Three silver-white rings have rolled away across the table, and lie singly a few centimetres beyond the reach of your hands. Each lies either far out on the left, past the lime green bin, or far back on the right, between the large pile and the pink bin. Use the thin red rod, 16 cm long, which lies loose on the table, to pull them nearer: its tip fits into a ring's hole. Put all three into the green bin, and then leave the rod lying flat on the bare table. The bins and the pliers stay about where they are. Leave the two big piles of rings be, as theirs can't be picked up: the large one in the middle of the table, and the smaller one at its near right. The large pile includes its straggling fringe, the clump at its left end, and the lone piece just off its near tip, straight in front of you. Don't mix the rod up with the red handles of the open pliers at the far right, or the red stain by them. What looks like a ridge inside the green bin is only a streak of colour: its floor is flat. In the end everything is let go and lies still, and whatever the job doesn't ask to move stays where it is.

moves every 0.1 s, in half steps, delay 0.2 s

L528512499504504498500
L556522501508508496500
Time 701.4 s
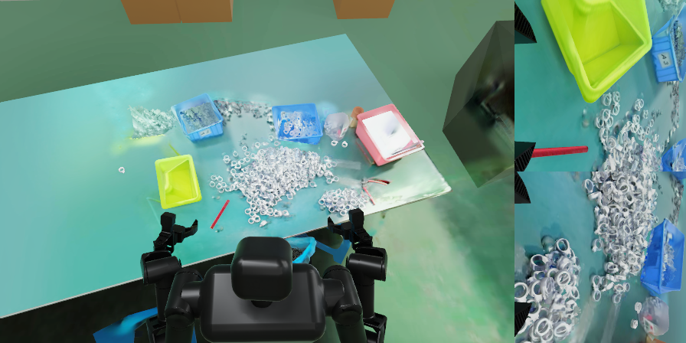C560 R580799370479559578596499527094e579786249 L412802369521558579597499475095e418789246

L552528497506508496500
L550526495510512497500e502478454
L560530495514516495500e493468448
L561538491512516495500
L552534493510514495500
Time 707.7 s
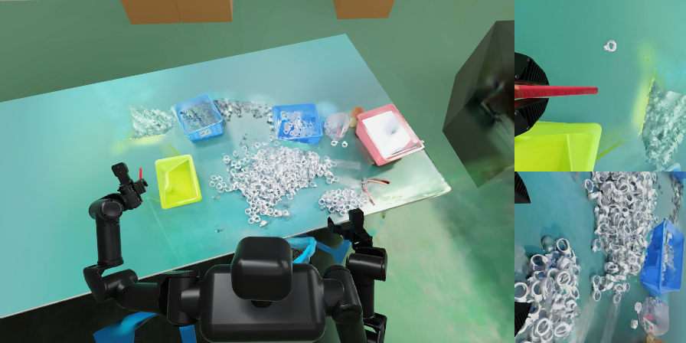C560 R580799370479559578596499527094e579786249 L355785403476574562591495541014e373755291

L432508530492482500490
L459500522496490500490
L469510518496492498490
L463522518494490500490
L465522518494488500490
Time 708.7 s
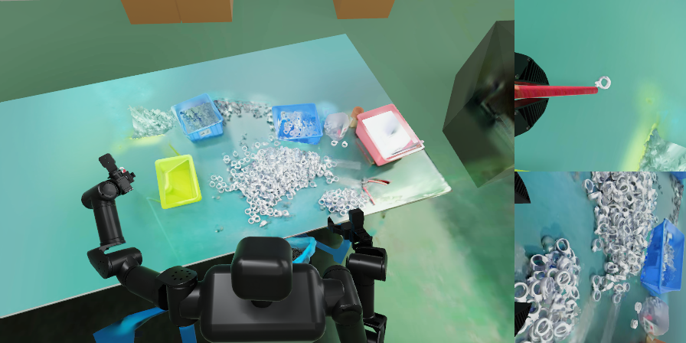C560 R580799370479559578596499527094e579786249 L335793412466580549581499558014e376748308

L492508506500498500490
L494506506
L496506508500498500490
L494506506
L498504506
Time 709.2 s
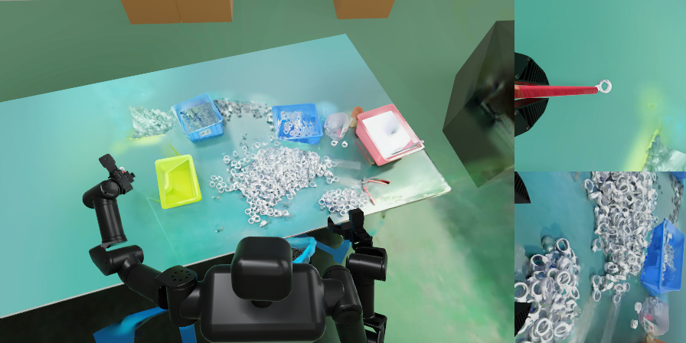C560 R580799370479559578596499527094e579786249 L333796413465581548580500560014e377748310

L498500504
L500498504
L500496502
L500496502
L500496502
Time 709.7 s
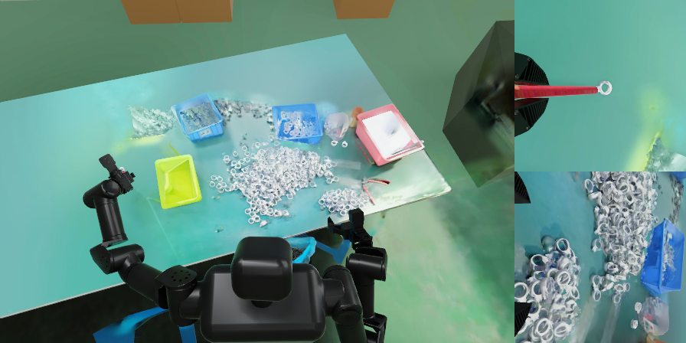C560 R580799370479559578596499527094e579786249 L332797413464581547580500560014e378747310

L500496504
L500496502
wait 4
R500500500500500500465 L483504519
R500500500500500500465 L466508536498498498490
R500500500500500500469 L466510538
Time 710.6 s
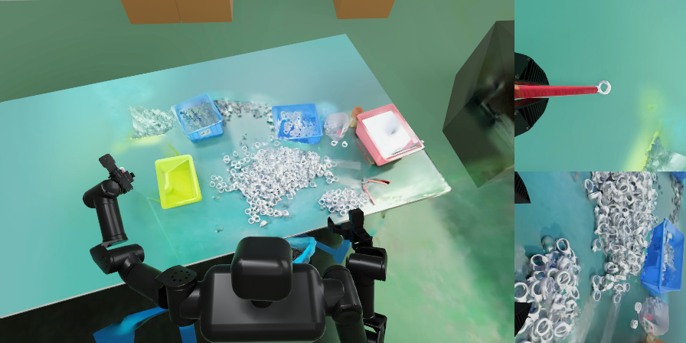C560 R580799370479559578596499527093e579786249 L332797414465580548580500560014e378746312

R500500500500500500483 L472510535
L483516517
Re514492495 L494518502
Re516492495 L496518496
R506502498 L500518496
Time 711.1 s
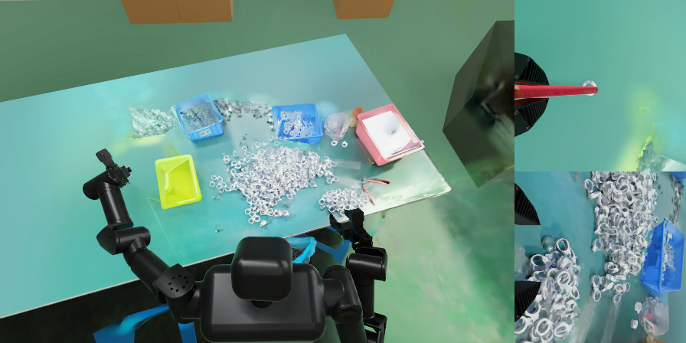C560 R579799370478559578596499527060e580786249 L326801422465581547579499561014e384738323

L515510487
L527502477
L542500464496504498490
L552500457494504498490
Re516490495 L532502472
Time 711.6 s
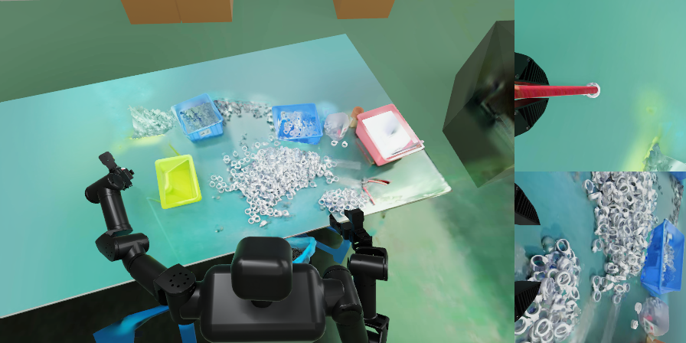C560 R579799370478559578596499527060e581785248 L328802419465581547579499561014e382743319

Re516490495 L532500470498504498490
L546496458496502498490
L534500470
R496498500 L536502472496504498490
R496498500 L550498461496504496490
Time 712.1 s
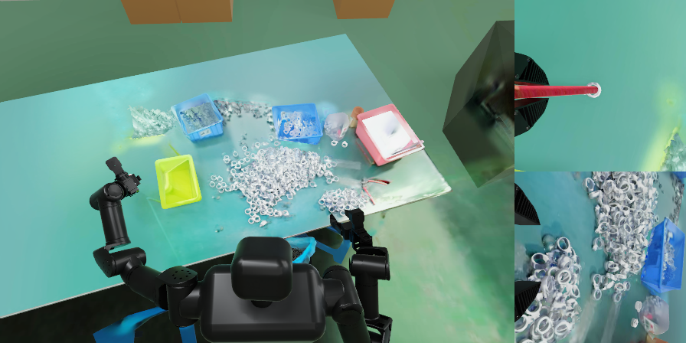C560 R580799370479559578596498527060e583784247 L340801410467584544580500560014e378752308

L536502472e503528476
Re516490495 L536504472496502500490e505528478
Re516490495 L548498460496502498490
R504502500 L537500474
L534500472498502498490
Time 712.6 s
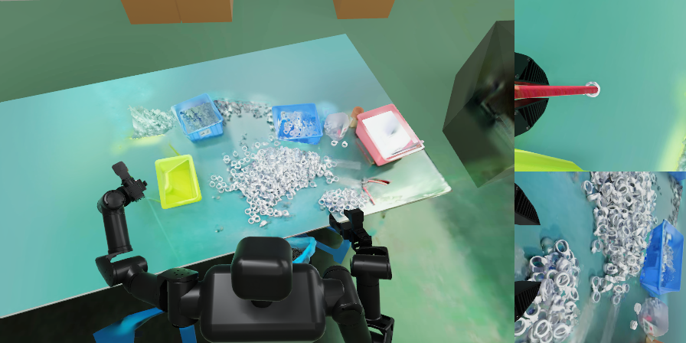C560 R579799370479559578596499527060e584783247 L350801402470586542581500558014e378758302

L548496462496502498490
L535500474
L529502478e480486467
Re514490495 L534498472498502498490e472478458
Re516490495 L523492477494504502490
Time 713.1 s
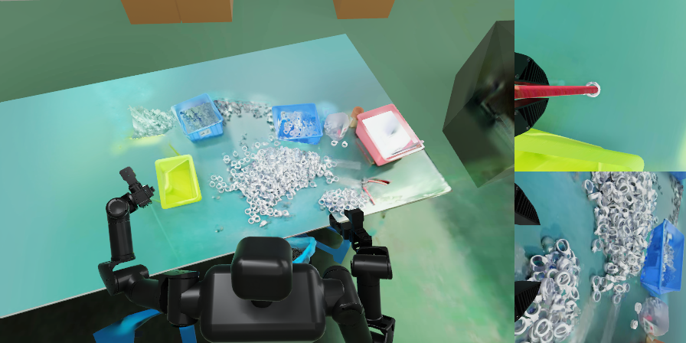C560 R579799370479559578596499527060e585783247 L360800394472587541582499557014e379762295

R504500498 L508484492
L506454502504508498490e471450488
L514436503506516496490e461432480
L504454498504510502490
L520462499506520498490
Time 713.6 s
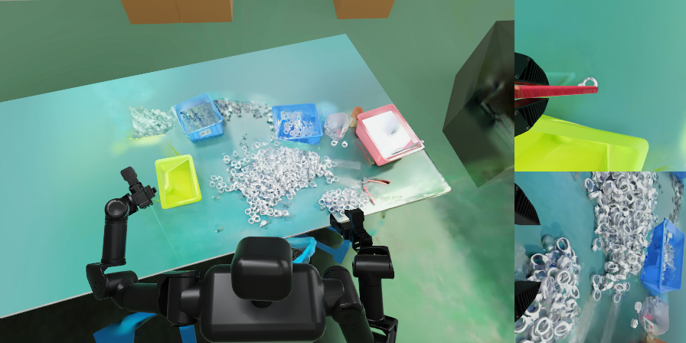C560 R580799370479559578596499527060e587782246 L365793392476587543585497553014e373755290

L534450500510532495490e481456481
Re512492497 L518458501508520498490e483458483
Re512490497 L526470497506520498490
L552472499510532495490
L562470501512536495490
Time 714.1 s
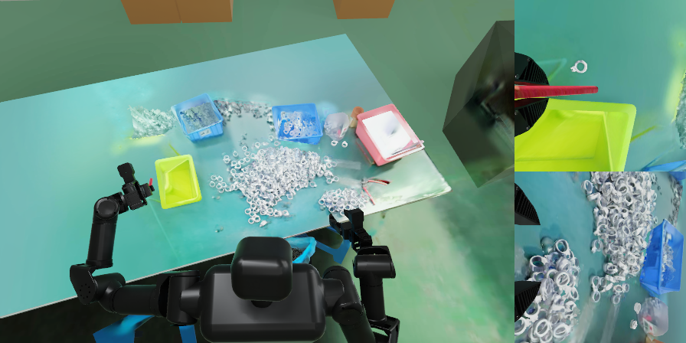C560 R579799370479559578596499527060e588781246 L371782392487584552593492536014e368745286

L568482502512534495490
L542490502508520496490
L544494502508520496490e498500492
L560496501510528495490e499502490
L548500497508522496490
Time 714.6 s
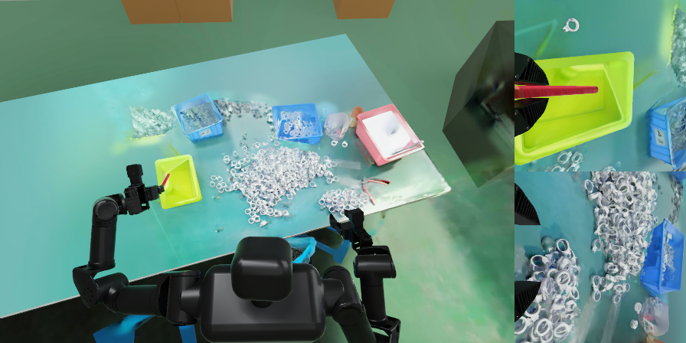C560 R579799370479559578596499527060e588780246 L385777392507579560598485509014e369748286

Re510492497 L550502499508522496490
Re512492497 L564500501510528497490e502506496
L552496501508522496490e493486490
R473496511500492502500 L548500499508522498490
R449490519502486502500 L562502499508528496490
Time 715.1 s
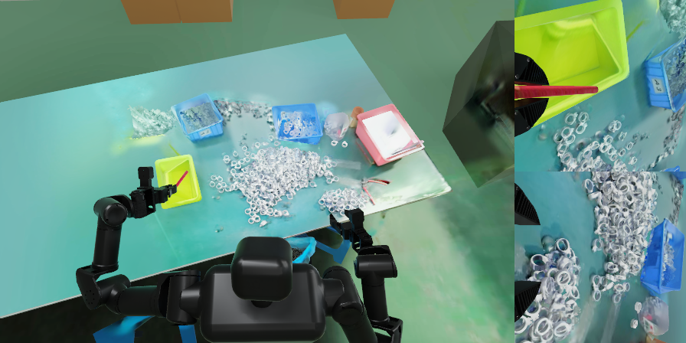C560 R580799370479559578596499527060e590779246 L400777393524573564597480485014e370750285

R455490518502488502500 L552500499506522496490e496492494
R455490516502480504500 L552498501508522496490e491482487
R445488519504470506500 L562506497510530497490
R461494516504478504500 L552508495506524496490
R459494516502478504500 L552504497506522496490
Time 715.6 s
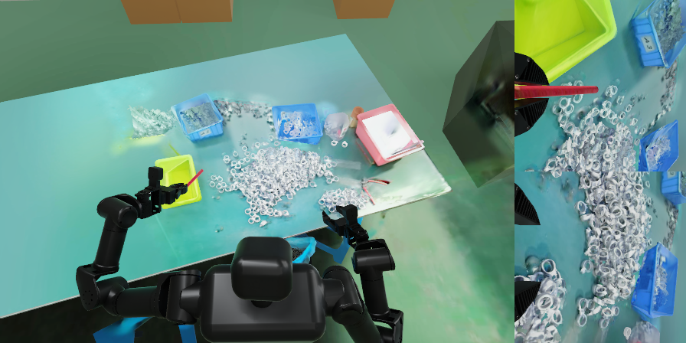C560 R569797374466557575591500541060e594779251 L414776393541567562591479463014e369749284

R447490519502472504500 L566500500510528495490e498494504
R459490516504478504500 L554502499508522496490
R459492514502478504500 L550506499506522498490
R449492517502472506500 L564502499508528496490
R459490518504478504500 L552500499508522496490
